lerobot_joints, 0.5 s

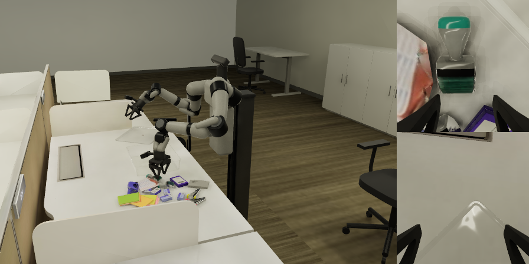R joints 11 44 42 -133 30 75 -35, 502 -406 167, 72 13 -68, 17 -99 -1, 89. L joints -36 50 -47 -117 14 87 -41, 440 209 38, -3 0 -100, -76 -65 2, 55. Torso joints 669. Base. Camera 771 1770 845, -30 -89 -34, -95 32 0
{"right_j1.pos": 11.3, "right_j2.pos": 44.2, "right_j3.pos": 42.4, "right_j4.pos": -132.7, "right_j5.pos": 30.5, "right_j6.pos": 75.1, "right_j7.pos": -35.4, "right_grip.pos": 99, "left_j1.pos": -36.4, "left_j2.pos": 49.9, "left_j3.pos": -47.2, "left_j4.pos": -116.8, "left_j5.pos": 13.8, "left_j6.pos": 87.1, "left_j7.pos": -41.0, "left_grip.pos": 61, "t1.pos": 669.2, "forward.pos": 0.0, "left.pos": 0.0, "turn_left.pos": 0.0}

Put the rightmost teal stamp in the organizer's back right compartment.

{"right_j1.pos": 11.3, "right_j2.pos": 44.2, "right_j3.pos": 42.4, "right_j4.pos": -132.7, "right_j5.pos": 30.5, "right_j6.pos": 75.1, "right_j7.pos": -35.4, "right_grip.pos": 99, "left_j1.pos": -36.5, "left_j2.pos": 48.8, "left_j3.pos": -48.8, "left_j4.pos": -112.5, "left_j5.pos": 19.8, "left_j6.pos": 83.2, "left_j7.pos": -33.6, "left_grip.pos": 59, "t1.pos": 669.2, "forward.pos": 0.0, "left.pos": 0.0, "turn_left.pos": 0.0}
